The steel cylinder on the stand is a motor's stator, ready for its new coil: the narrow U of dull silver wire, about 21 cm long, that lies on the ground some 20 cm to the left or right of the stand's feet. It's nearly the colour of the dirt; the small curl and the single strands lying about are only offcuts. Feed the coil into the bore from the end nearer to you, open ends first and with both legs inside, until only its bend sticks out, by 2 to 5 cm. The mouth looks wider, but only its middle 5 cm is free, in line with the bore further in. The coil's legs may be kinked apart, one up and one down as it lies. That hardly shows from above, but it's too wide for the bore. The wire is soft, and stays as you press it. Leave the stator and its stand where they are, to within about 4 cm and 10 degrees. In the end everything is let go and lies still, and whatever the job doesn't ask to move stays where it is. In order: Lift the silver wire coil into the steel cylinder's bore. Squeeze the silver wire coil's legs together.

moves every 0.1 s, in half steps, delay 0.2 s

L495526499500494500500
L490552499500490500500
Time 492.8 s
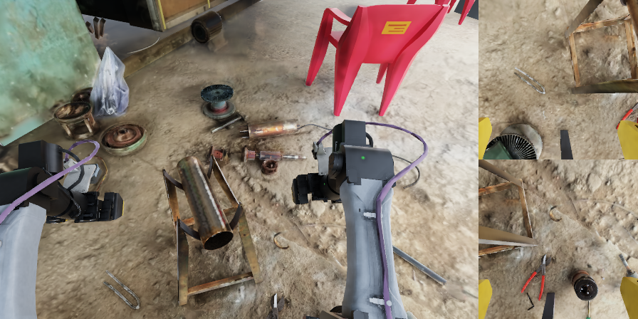C546 R546628348497589545600500506093 L409629339497590544600500506093

L485574497503484501500
L479566501509478504500
L475554505516476507500
L471552510518474508494
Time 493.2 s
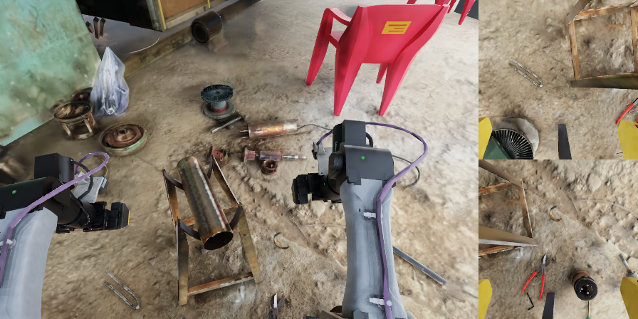C546 R546628348497589545600500506093 L409644337498593538600498509093

L468556512518474508494
L468560512516472507500
L471534514516478507500
L470532516517478506500
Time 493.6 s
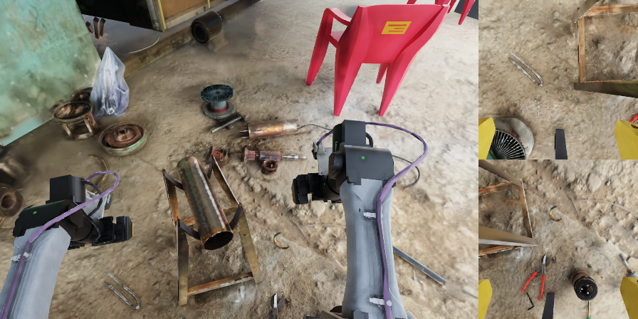C546 R546628348497589545600500506093 L407658336494592538598499519088

L470538516518476508500
L468558509516474507500
L474538511513480506500
L471534514516478507494
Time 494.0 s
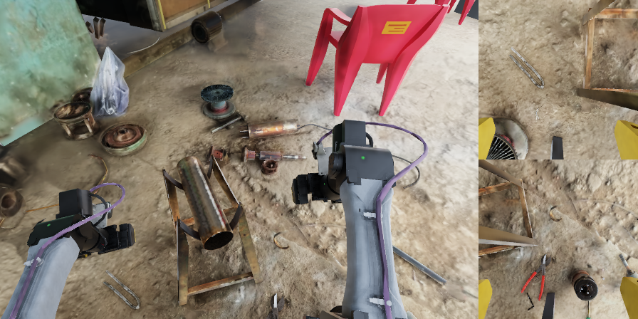C546 R546628348497589545600500506093 L404669336490592538596500527088

L469540518517476509494
L467564510513474506500
L471544510510478506500
L468544517511478507500
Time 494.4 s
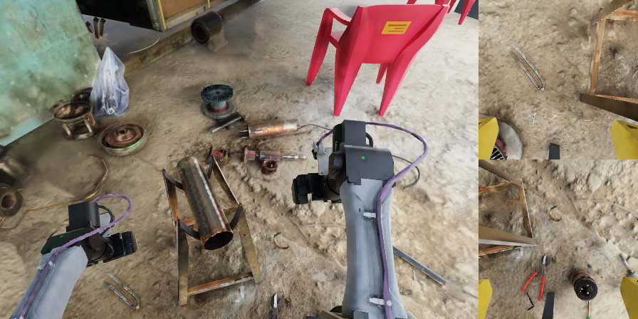C546 R546628348497589545600500506093 L403680335486591539594500535083

L467552519511478507500
L468572512509474507500
L471554510508478505500
L469548514511478507495
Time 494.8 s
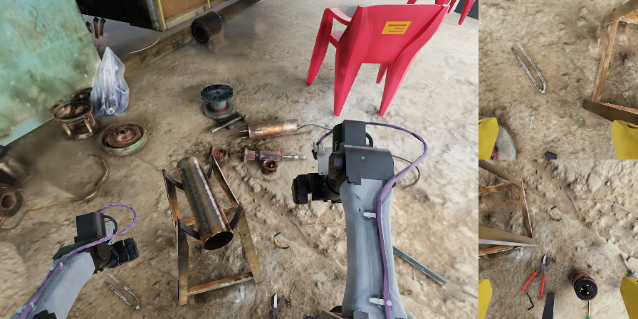C546 R546628348497589545600500506093 L400691335482591537590501543083

L466550520514476508495
L464570514511474507500
L469552511510478506500
L468546517514478508500
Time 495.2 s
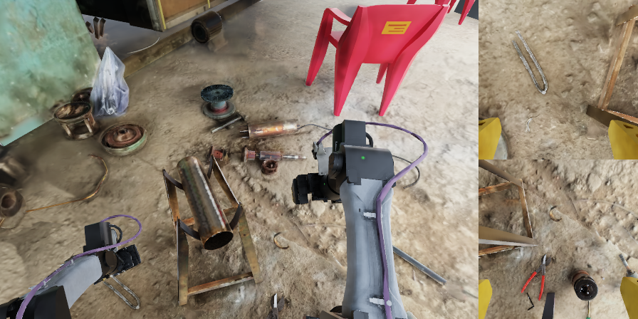C546 R546628348497589545600500506093 L399702334479591535587501550079

L465548523515476510500
L463568517511474507500
L469550511510478508500
L467546515514476508494
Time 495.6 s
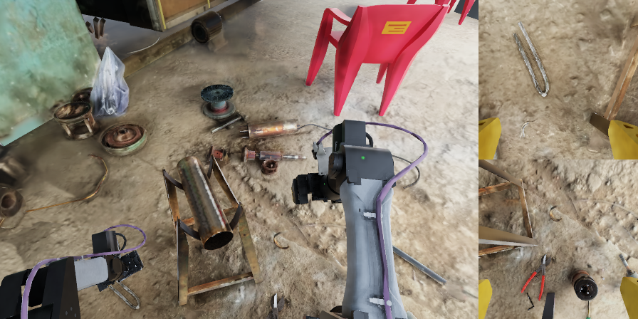C546 R546628348497589545600500506093 L396714334475591533582502557079

L464548521515476510494
L462568515512474509500
L468550509510478508500
L467546515512478509500
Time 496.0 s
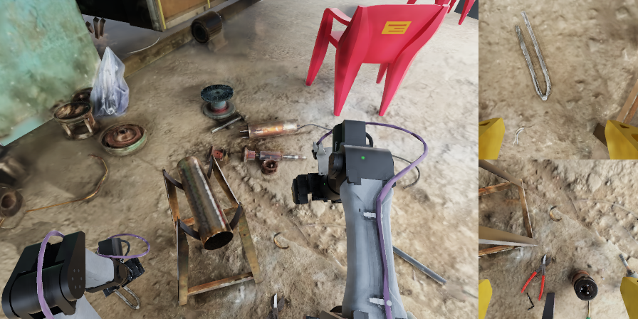C546 R546628348497589545600500506093 L394725334472591531577502564073

L465550519515476510500
L463570512511472507500
L466550518511476507500
L460542531516478511495
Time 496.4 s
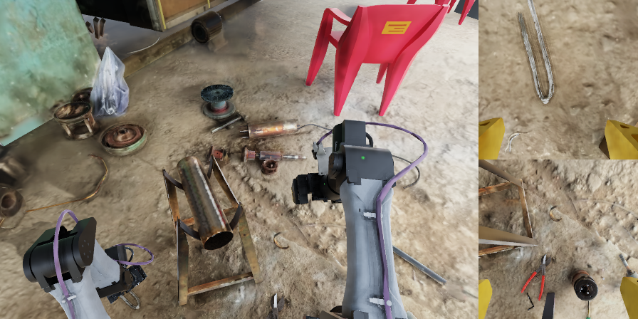C546 R546628348497589545600500506093 L393737331470591528572503570073

L459538533516478511495
L462550522512478509500
L468544512510478508500
L470526513510482508500
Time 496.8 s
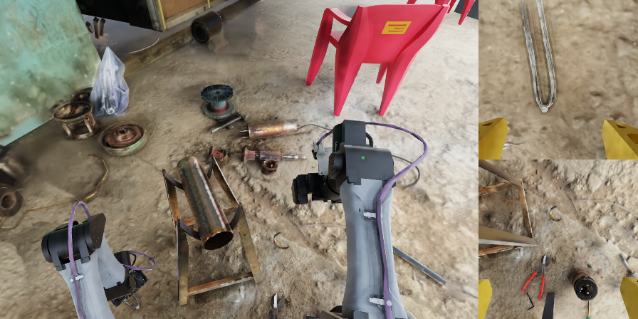C546 R546628348497589545600500506093 L390746333466590528566502575069

L473520513508484509500
L475518512507486508500
L476522507504486507500
L480520502503488505500
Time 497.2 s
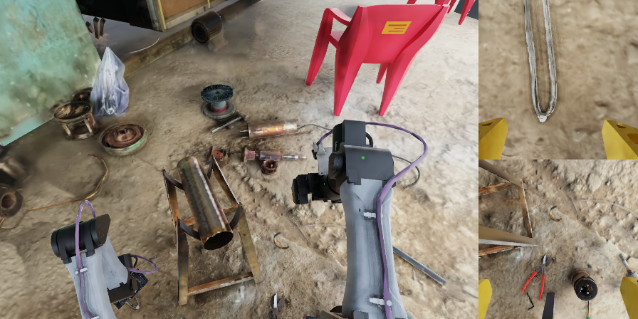C546 R546628348497589545600500506093 L389751334463589529562500578069

L479520501501488506500
L479518501501488506500
L479518501501488506500
L481516499501488506500
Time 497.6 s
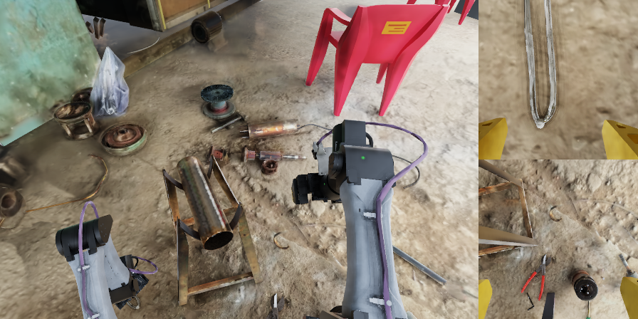C546 R546628348497589545600500506093 L388754334463588528560500580069

L483512498501490506500
L483506498501492506500
L483502498500492504500
L484502500500492504500
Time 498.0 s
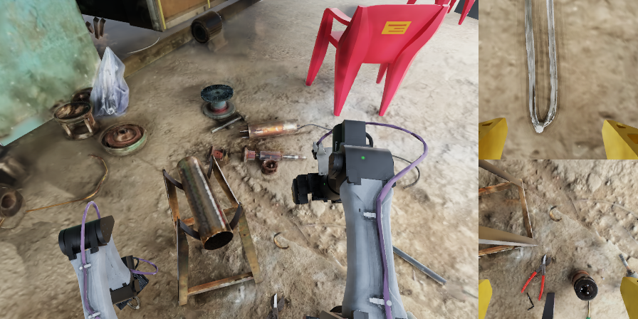C546 R546628348497589545600500506093 L387756334462588528559500581069

L486502499500492504500
L487502498500494504500
L488504495500494504500
L492504495
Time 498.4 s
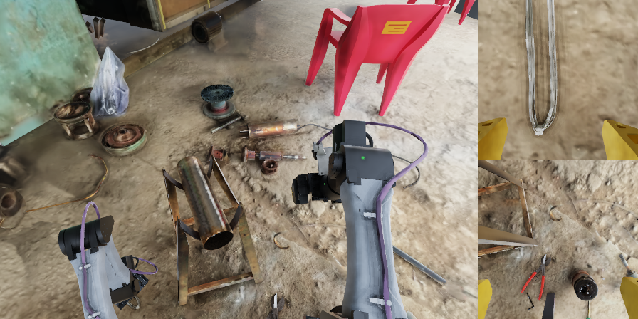C546 R546628348497589545600500506093 L386756335461588528558500582069

L496502498
hold
hold
hold
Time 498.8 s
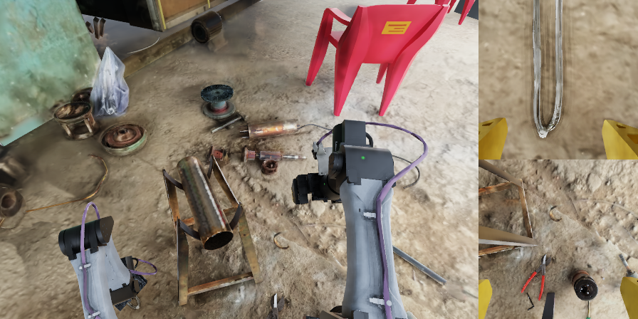C546 R546628348497589545600500506093 L385756334459587526556501583069

hold
hold
hold
L507518491
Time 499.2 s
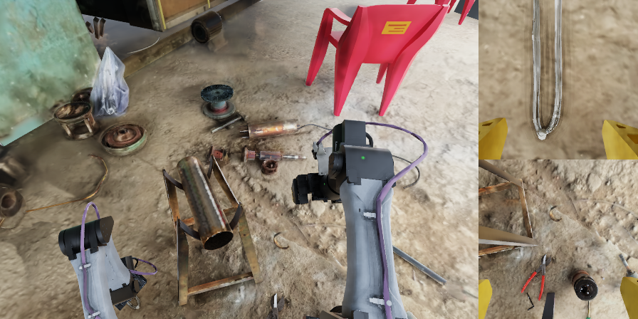C546 R546628348497589545600500506093 L385756334458587527556501583069

L509536483
L515560475499500498495
L517566474500498500495
L512546488
L506536499506498503500
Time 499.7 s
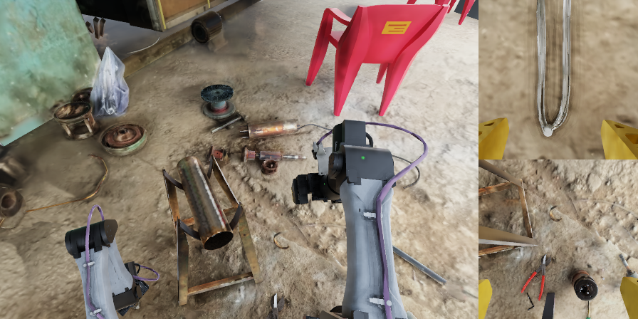C546 R546628348497589545600500506093 L387766329460588524555503583065

L502528508508500502500
L504530507506500503500
L505528501504502502495
L504522502503502501495
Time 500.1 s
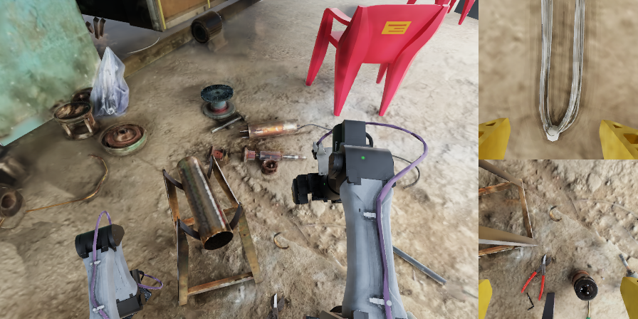C546 R546628348497589545600500506093 L388772328458588525554502584065

L503518505
L501516506
L503510505
L505512501
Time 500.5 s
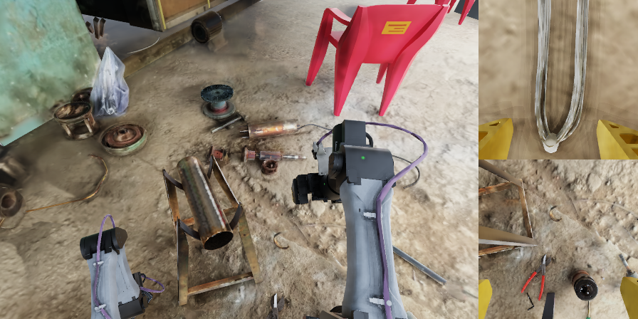C546 R546628348497589545600500506093 L388776328458587526554501584060

L504512500
L504516500
L504512500
L504506500
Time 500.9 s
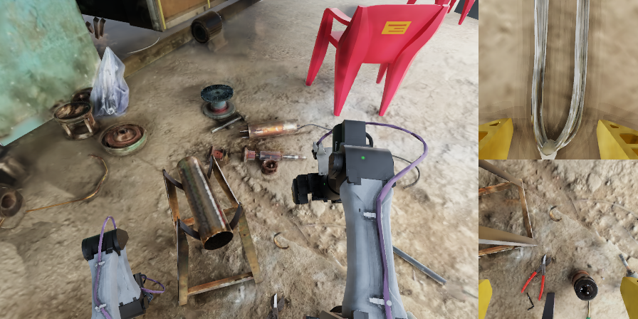C546 R546628348497589545600500506093 L388778328458587526554501584060

L504502500
L506502499
L506502499
L506502499
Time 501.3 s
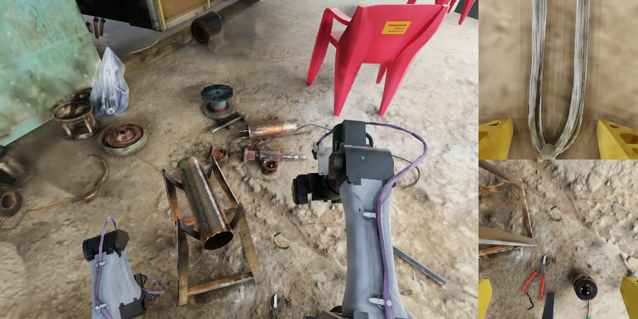C546 R546628348497589545600500506093 L388779328458587527554500584060

L505502497
L505502497
L505502497
L503502498
L503502498
L502502496
L502502496
L502502496
L502502496
L502502496
L502502496499500498460
L502502496499500498460
